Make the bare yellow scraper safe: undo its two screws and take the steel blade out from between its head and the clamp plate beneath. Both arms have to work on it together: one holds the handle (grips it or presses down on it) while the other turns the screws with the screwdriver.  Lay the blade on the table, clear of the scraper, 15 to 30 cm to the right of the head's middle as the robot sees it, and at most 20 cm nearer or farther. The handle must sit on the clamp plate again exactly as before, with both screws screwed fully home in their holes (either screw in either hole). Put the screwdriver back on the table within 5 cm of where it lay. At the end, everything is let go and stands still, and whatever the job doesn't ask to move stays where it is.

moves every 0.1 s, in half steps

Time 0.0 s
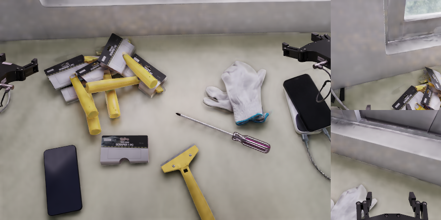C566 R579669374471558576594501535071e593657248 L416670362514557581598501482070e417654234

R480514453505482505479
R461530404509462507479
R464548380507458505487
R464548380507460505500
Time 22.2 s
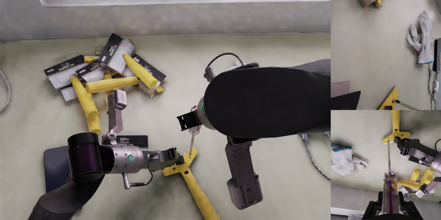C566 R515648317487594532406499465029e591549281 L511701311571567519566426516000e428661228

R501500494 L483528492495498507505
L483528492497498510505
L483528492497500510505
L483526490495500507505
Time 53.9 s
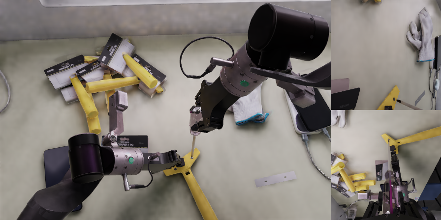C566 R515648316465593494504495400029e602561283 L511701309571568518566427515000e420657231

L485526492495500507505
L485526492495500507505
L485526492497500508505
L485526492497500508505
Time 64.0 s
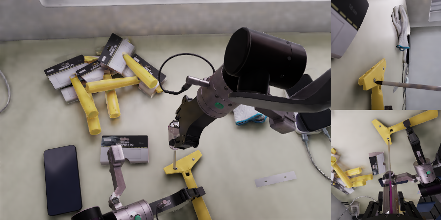C566 R505647309463593497495495400029e600563285 L522697292584537539534407516000e421656204

R504504503 L491522493497500508505
R504504501 L493522493497500506505
R502504500 L493522491497500506505
L493522491497500506505
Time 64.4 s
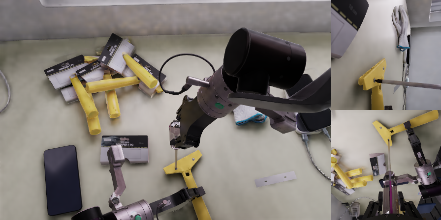C566 R505648309463593498495495400029e600562285 L522697292584538539534407516000e421656203

L491522493497502506505
R500504500e493484495 L491522493497502506505
R500504500e493482495 L493522491497502506505
R502504500 L491522491497500506505
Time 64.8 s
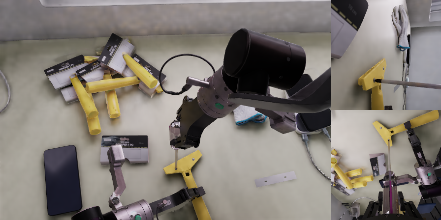C566 R505648309463593498494495400029e599561285 L522697292584538539534407516000e421656204

R502508500 L491522493497500506505
R502512500 L493522493497500506505
R504514499 L493522491497502506505
R508516499 L491522491497502506505
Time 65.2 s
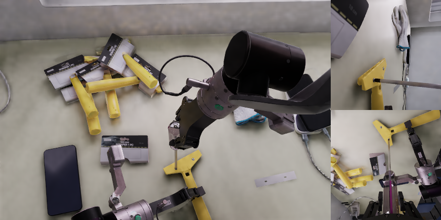C566 R505649309462593498495496400029e599561285 L522697292584538539534407516000e421656203

R510514499 L491522491497502506505
R510512501 L493522491497500506505
R508512501 L493522493497500506505
R508510501 L493522491497500506505
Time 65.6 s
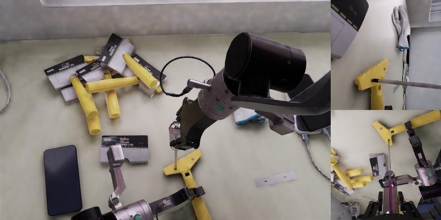C566 R505649309462593498495496400029e599562285 L522697292584538539534407516000e421656203

R508510501 L493522491497502506505
R508510501 L493522491497502506505
R506508501 L493522491497502506505
R506508501 L493522491497502506505
R506508501 L493522491497500506505
R508510501 L493522491497500506505
R508512499 L493522491497502506505
R508510499 L493522491497502506505
R508510501 L493522491497502506505
R508510501 L493522491497500506505
R508510501 L493522491497500506505
R508510501 L493522491497502506505
R508510501 L493522491497502506505
R508510501 L493522491497502506505
R508510501 L493522491497500506505
R508510501 L493522491497500506505
R508510501 L493522491497502506505
R508510501500508498490 L493522491497502506505
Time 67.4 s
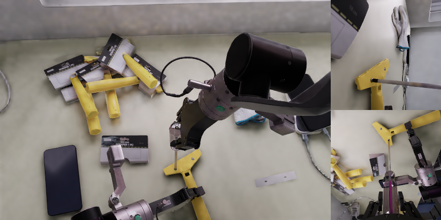C566 R505650309462592498494496400029e600562285 L522697292584538539534407516000e421656203

R506510501500516498490 L493522491497502506505
R506510499501526496490 L493522491497500506505
R508510499501534496490 L493522491497500506505
R508510499501536496490 L493522491497502506505
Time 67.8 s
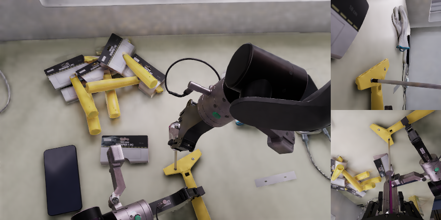C566 R505650309463593507473496404029e600562284 L522697292584538539534407516000e421656203

R508510499499536494490e487476494 L493522491497502506505
R508510497499536494490e481468493 L493522491497502506505
R508508497501536494490 L493522491497502506505
R508508497501536494490 L493522491497500506505
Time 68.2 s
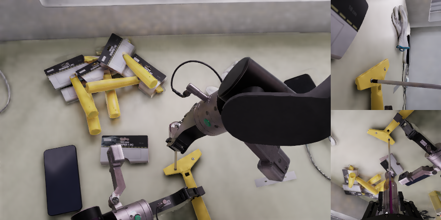C566 R505650309467593516447496415029e597557283 L522697292584538539534407516000e421656204

R508510497501536496490 L493522491497500506505
R508510497501536496490 L493522491497502506505
R509510495499536494490 L493522491497502506505
R509510495499536494490 L493522491497502506505
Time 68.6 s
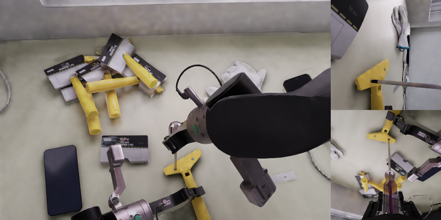C566 R505650309474593525427497432029e592553283 L522697292584537539534407516000e421656204

R509510495499536496490e473490504 L493522491497500506505
R509510495499538496490e475496509 L493522491497500506505
R507510495499538494490 L493522491497502506505
R505510495499536494490 L493522491497502506505
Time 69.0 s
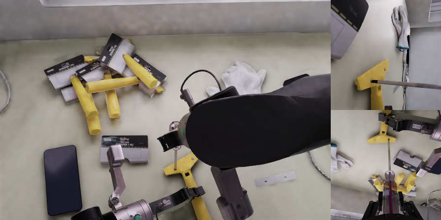C566 R505650309483594531411499455029e587551284 L522697292584537539534407516000e421656204

R507508495499536496490 L493522491497502506505
R507508495499536496490 L493522491497500506505
R507508495499538496490 L493522491497500506505
R505510495499538496490 L493522491497502506505
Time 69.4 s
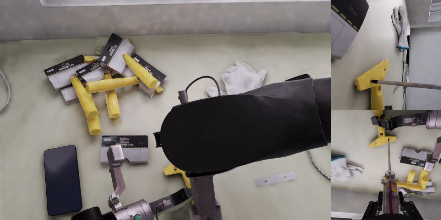C566 R506650309493594534402500481029e580550285 L522697292584537539534407516000e421656204

R505510495499538496490 L493522491497502506505
R505508495499530496490 L493522491497502506505
R505510495499522496490 L493522491497502506505
R506510497498512498490 L493522491497500506505
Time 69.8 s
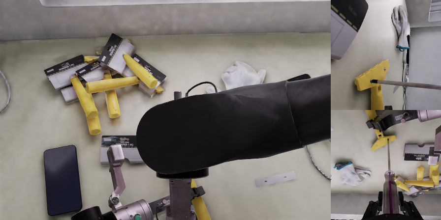C566 R505650309500594535400501498029e575550286 L522697292584537539534407516000e420656204

R506510497 L493522491497500506505
R509508495e493492495 L493522491497502506505
R509508495e493490495 L493522491497502506505
R508508497 L493522491497502506505
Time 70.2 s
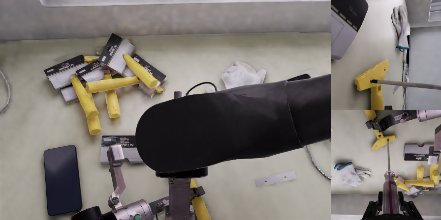C566 R505650309500594535400501499029e575549286 L522697292584537539534407515000e420656204

R508508497 L493522491497500506505
R508508497 L493522491497500506505
R508510497 L493522491497502506505
R508508497 L493522491497502506505
R508508497 L493522491497502506505
R508506501498488498490 L493522491497500506505
R507502505498474500490 L493522491497500506505
R510496503498486500490 L497506495497502506505
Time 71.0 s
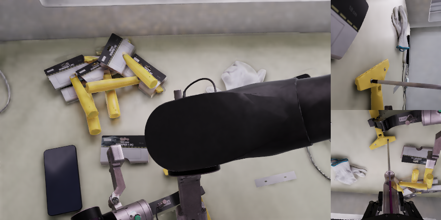C566 R505650309496594534401500487029e577549285 L522697292584538539534407516000e420656204

R510490501 L500488502497502506505
R508478503 L500472502497500504505
R505468505 L502456502500500500505
R503444523e508468471 L449444477502500500505
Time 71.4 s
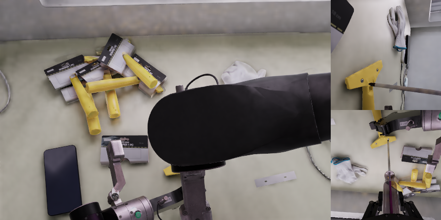C566 R505645309496595532401501486029e579547283 L520691292583540538536408517000e418654203

R501422536500506500490e511464465 L397434454502500502505
R503436553495524507490 L378446463505502511505
R500464557486538514490 L381452484508502515505
R507488553480546515490 L383466530515500526505e440430496
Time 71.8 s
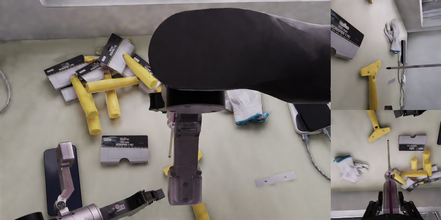C566 R505634317495597525400494503029e581545281 L496680288580545540543411513000e401637197

R511500552476548515490e499510510 L388480565521500535505e461458519
R516508547476550515490e501510508 L390482594525500540505
R516508545478550515490 L389486606526500544505
R517514535475550517490 L388484612528498544505
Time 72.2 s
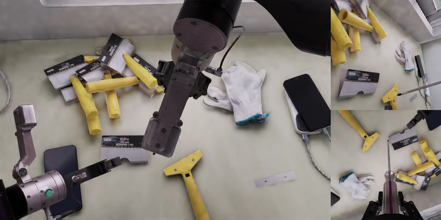C566 R506635325488599509408485537029e583549284 L473677307565558549567426500000e394631204

R520516531475550517490 L388484610528498544505
R521520523474550515490 L388482610528500544505
R522522517474550515490e520518505 L390482608528500542505
R521524509474550515490e526518502 L392482608527498542505e497504548
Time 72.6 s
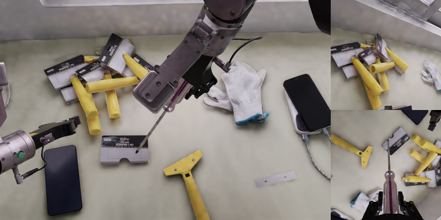C566 R508639328476597496429485569029e588555286 L449675329543565563588453488000e391630214

R521524507476550513490 L392484606525498542505e501508551
R516528498476548515490 L396482609527500540505
R516528490474548515490 L394484607527500540505
R513530482474548515490 L394484607527498540505
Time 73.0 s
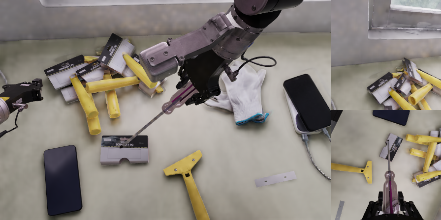C566 R510644327461591489459493591029e596561287 L426672352523561576597486482000e392630224

R509530477474548515490 L394484607525498542505
R508520483483528508490 L443490561513500522505
R507508495496508501490 L487494518503500505505
L504500501500500500505
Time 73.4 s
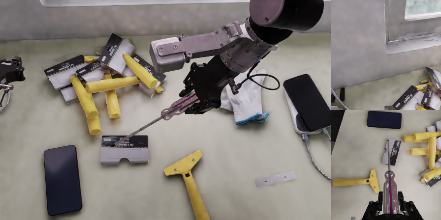C566 R510647324454588488474499596029e601565285 L416670362514557581598501482000e392630231

R504500501 L502500500500500500505
R504500501 L502502500500500500505
R504500501 L502502498500500500505
R504502501 L500500498500500500505
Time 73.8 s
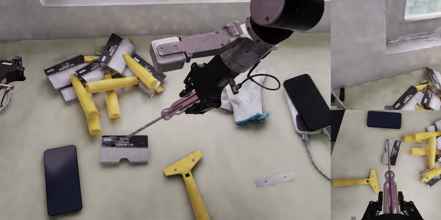C566 R511647324454588488474499597029e601565285 L416670362514557581598501482000e392630231

L500500500500500500505
L498500500500500500505
L498500500500500500505
L500500500500500500505
R498500498e498502502 L500500500500500500505
R491502495498498502490e497508506 L500500500500500500505
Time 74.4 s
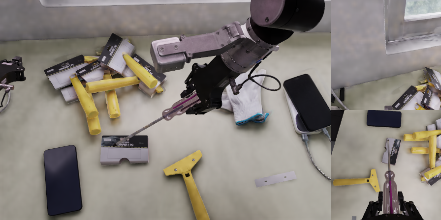C566 R511647324454588488474500597029e601565286 L416670362514557581598501482000e392630231

R479504489497494506490e499518510 L500500500500500500505
R468508483497492510490e500530514 L500500500500500500505
R459510478494490513490e500540516 L500500500500500500505
R453510473494490517490e502548516 L500500500500500500505
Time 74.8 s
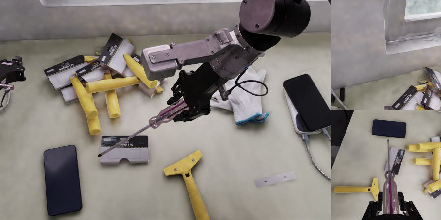C566 R504649320449584483468500595029e601571288 L416670362514557581598501482000e392630231

R450508471493490519490e504558517 L500500500500500500505
R448504469491490523490e504568515 L500500500500500500505
R446502468490490527490e504574513 L500500500500500500505
R447500473490492529490e505582509 L500500500500500500505
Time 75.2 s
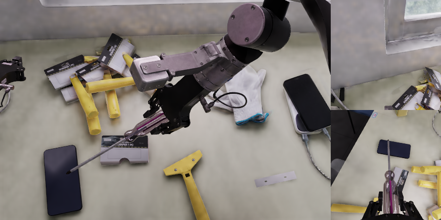C566 R492649314437573474461499592029e601585291 L416670362514557581598501482000e392630231

R449496475490496529490e506588503 L500500500500500500505
R454494482490498531490e509594495 L500500500500500500505
R461492489491500533490e510596487 L500500500500500500505
R472492496489506533490e511598477 L500500500500500500505
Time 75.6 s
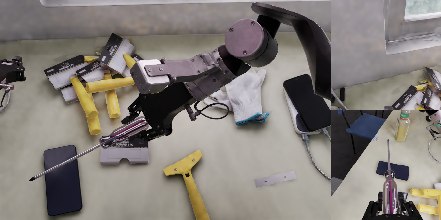C566 R483647310423556469460495592029e603603290 L416670362514557581598501482000e392630231

R483494506489510533490e513598467 L500500500500500500505
R496498518490514531490e514598459 L500500500500500500505
R511506526490518529490e515596450 L500500500500500500505
R524514534492520527490e516590440 L500500500500500500505
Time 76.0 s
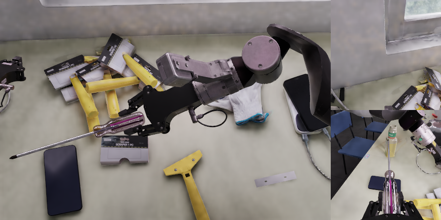C566 R483646314410536475471492595029e605622281 L416670362514557581598501482000e392630231

R539524540491524523490e515584433 L500500500500500500505
R553536542491528519490e516576426 L500500500500500500505
R567548542492530515490e519568420 L500500500500500500505
R577558539492530511490e518560416 L500500500500500500505
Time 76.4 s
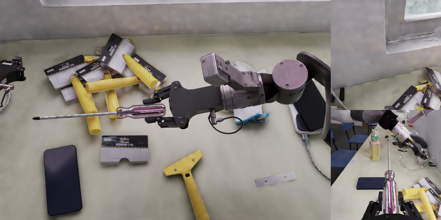C566 R493653323403523492491493599029e608637267 L416670362514557581598501482000e392630231

R588566536493530507490e516550413 L500500500500500500505
R597574530492532503490e518540412 L500500500500500500505
R606580521492532499490e519530410 L500500500500500500505
R611582511492530497490e518522412 L500500500500500500505
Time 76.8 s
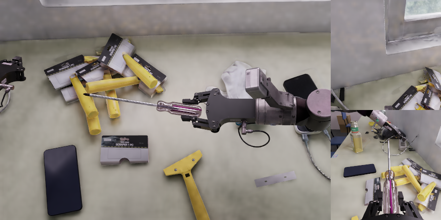C566 R513667329403521513513497599029e612645249 L416670362514557581598501482000e392630231

R613582501493528493490e516514415 L500500500500500500505
R610580493493526489490e515506421 L500500500500500500505
R607574486493522489490e514500427 L500500500500500500505
R601568482493520489490e513496435 L500500500500500500505
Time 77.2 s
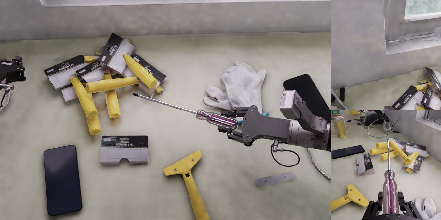C566 R534682328408528528529499596029e614646234 L416670362514557581598501482000e392630231

R596562479494518487490e512492441 L500500500500500500505
R586554478496514487490e511490449 L500500500500500500505
R574542478495512489490e508490457 L500500500500500500505
R559534480495510491490e507492465 L500500500500500500505
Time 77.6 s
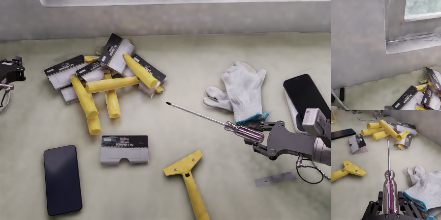C566 R550692324414536536539499592029e616645225 L416670362514557581598501482000e392630231

R543524484497506494490e505492476 L500500500500500500505
R526514489e504494486 L500500500500500500505
R513506496e503496494 L500500500500500500505
R506502499 L500500500500500500505
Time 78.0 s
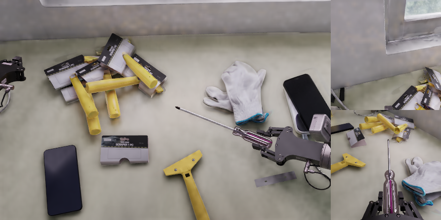C566 R554694322415538538540500591029e617644222 L416670362514557581598501482000e392630231

R504500499 L500500500500500500505
R504500499 L500500500500500500505
R504500501 L500500500500500500505
L500500500500500500505
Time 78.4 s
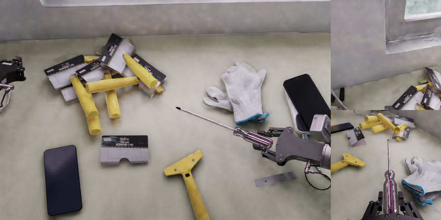C566 R555695322416538537540500591029e617644222 L416670362514557581598501482000e392630231

L500500500500500500505
R502512500 L500500500500500500505
R502522500 L500500500500500500505
R496524497 L500500500500500500505
R496520499 L500500500500500500505
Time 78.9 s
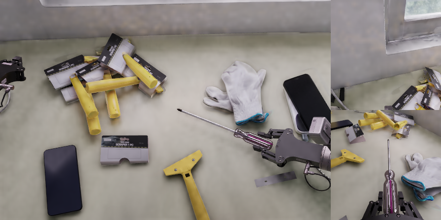C566 R556698322416538538540499591029e616645223 L416670362514557581598501482000e392630231

R496514499 L500500500500500500505
R496512499 L500500500500500500505
R496514497 L500500500500500500505
R496514497 L500500500500500500505
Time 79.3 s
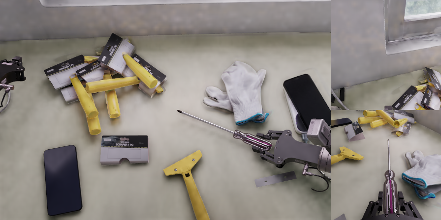C566 R556700322416538538541499591029e615646224 L416670362514557581598501482000e392630231

R496512499 L500500500500500500505
R496510499 L500500500500500500505
R496506499 L500500500500500500505
R496504497 L500500500500500500505
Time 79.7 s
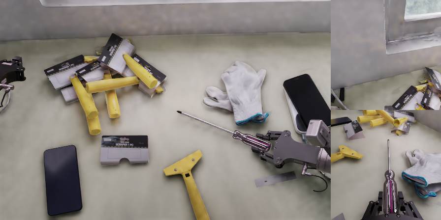C566 R555702323416538538541499591029e614646224 L416670362514557581598501482000e392630231

R496504497 L500500500500500500505
R496504497 L500500500500500500505
R496504497 L500500500500500500505
R496504497 L500500500500500500505
R496502497 L500500500500500500505
R498502498 L500500500500500500505
R498502498500500500515 L500500500500500500505
R498500498500500500515 L500500500500500500505
R498500498500500500513 L500500500500500500505
R502496502 L500500500500500500505
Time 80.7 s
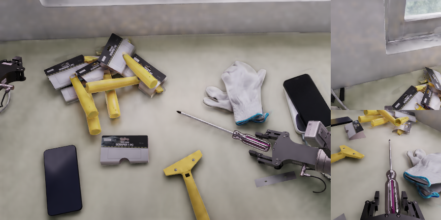C566 R555702322415538537540499592042e614646224 L416670362514557581598501482000e392630231

R502486502 L500500500500500500505
R502476502 L500500500500500500505
R499452506 L500500500500500500505
R493432507 L500500500500500500505
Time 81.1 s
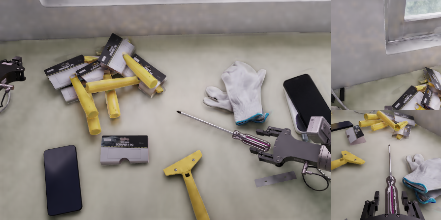C566 R554695323416538538541500591043e616645222 L416670362514557581598501482000e392630231

R476426515502508498500 L500500500500500500505
R459430523502516498500 L500500500500500500505
R470456510502508500500 L500500500500500500505
R490482501 L500500500500500500505
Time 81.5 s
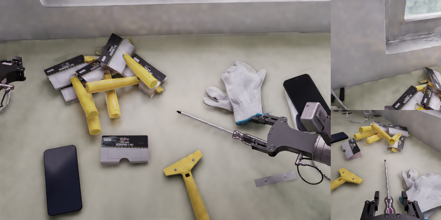C566 R548685326419538543547499588043e617644220 L416670362514557581598501482000e392630231

L500500500500500500505
L500500500500500500505
L500500500500500500505
L500500500500500500505
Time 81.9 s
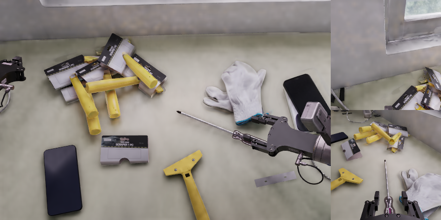C566 R549685326419538543547499588043e617644220 L416670362514557581598501482000e392630231

L500500500500500500505
L500500500500500500505
L500500500500500500505
L500500500500500500505
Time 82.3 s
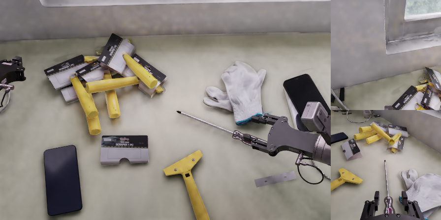C566 R549684326419538544547499588043e617644220 L416670362514557581598501482000e392630231

L500500500500500500505
L500500500500500500505
L500500500500500500505
L500500500500500500505
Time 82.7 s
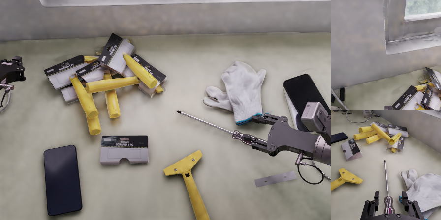C566 R549684326419538544547499588043e617644220 L416670362514557581598501482000e392630231

done
